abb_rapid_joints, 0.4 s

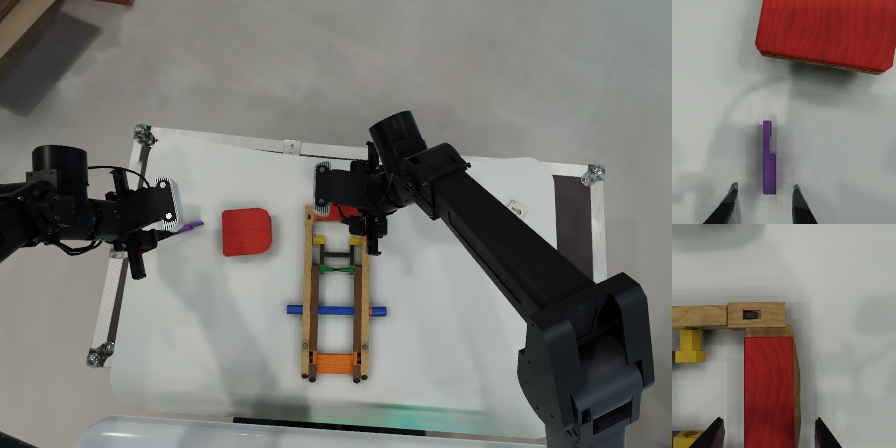R joints 27 136 101 -38 -25 -61, 417 -4 42, -1 49 -87, 100 4 1, 44. L joints 10 113 63 -31 28 78, 367 282 47, 17 -46 -87, -94 -34 -1, 24. Camera 226 3 759, 22 1 -98, 7 -100 0
T_ROB_R: MoveAbsJ [27.3,136.3,101.5,-38.1,-24.8,-61.4], vmax, fine, tool0;
T_ROB_R: g_MoveTo 43.6;
T_ROB_L: MoveAbsJ [9.6,113.3,63.2,-30.7,28.3,78.4], vmax, fine, tool0;
T_ROB_L: g_MoveTo 24.2;

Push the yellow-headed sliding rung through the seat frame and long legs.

T_ROB_R: MoveAbsJ [27.3,136.3,101.5,-38.1,-24.7,-61.4], vmax, fine, tool0;
T_ROB_R: g_MoveTo 44.2;
T_ROB_L: MoveAbsJ [10.2,114.1,63.8,-31.6,28.8,79.3], vmax, fine, tool0;
T_ROB_L: g_MoveTo 23.1;
